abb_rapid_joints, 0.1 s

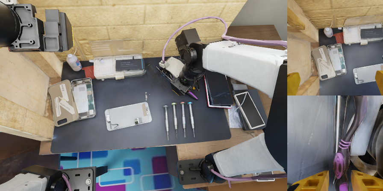R joints 10 98 54 -41 4 -33, 294 -192 22, 10 -5 -99, 67 -74 10, 27. L joints -17 78 98 -82 -8 -13, 279 171 319, 49 0 -87, -2 -100 -1, 94. Camera 52 -4 570, 36 -7 -93, -8 -100 4
T_ROB_R: MoveAbsJ [9.6,98.2,54.4,-41.1,3.8,-32.7], vmax, fine, tool0;
T_ROB_R: g_MoveTo 26.7;
T_ROB_L: MoveAbsJ [-16.8,77.8,98.4,-82.2,-8.3,-13.2], vmax, fine, tool0;
T_ROB_L: g_MoveTo 94.1;

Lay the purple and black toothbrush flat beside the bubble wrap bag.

T_ROB_R: MoveAbsJ [9.7,98.3,54.6,-41.5,3.6,-33.1], vmax, fine, tool0;
T_ROB_R: g_MoveTo 22.2;
T_ROB_L: g_MoveTo 94.4;
